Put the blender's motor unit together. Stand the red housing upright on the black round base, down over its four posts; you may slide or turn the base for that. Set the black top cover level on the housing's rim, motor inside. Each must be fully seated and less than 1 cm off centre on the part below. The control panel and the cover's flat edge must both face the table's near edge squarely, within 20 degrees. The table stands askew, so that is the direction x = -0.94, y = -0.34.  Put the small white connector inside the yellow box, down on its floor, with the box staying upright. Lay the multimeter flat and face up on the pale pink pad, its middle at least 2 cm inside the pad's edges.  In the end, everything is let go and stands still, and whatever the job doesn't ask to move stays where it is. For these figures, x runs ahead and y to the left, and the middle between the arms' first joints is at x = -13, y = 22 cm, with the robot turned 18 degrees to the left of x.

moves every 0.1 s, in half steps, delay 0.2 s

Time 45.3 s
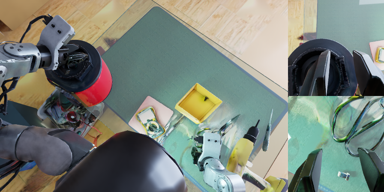C574 R549684256507592538599500483045e550624200 L457622319548573549572499430029e413597265

hold
hold
hold
R500498484500504500500
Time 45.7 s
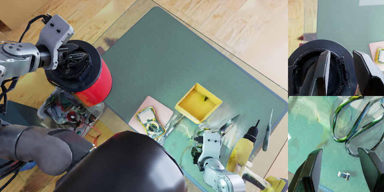C574 R549684256507592538599500483045e550624200 L457621319549572549572499431029e413597265

R500496468500508500500
R495502456498516501500
R489506458499522503500
R490502450496526505500
R496492442495524503500
